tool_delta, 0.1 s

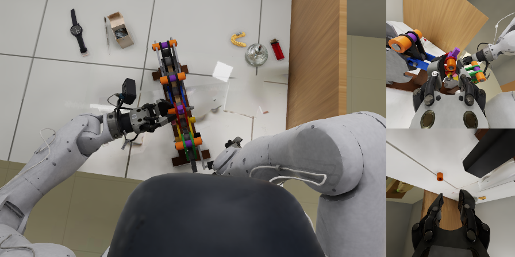R 148 932 134, 19 93 33, -74 -9 67, 36. L -62 827 226, 97 -2 24, 20 -50 -84, 23. Camera 1030, 0 98 21, 100 0 0

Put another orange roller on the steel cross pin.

R514467528499485483501 L500500500500500500477
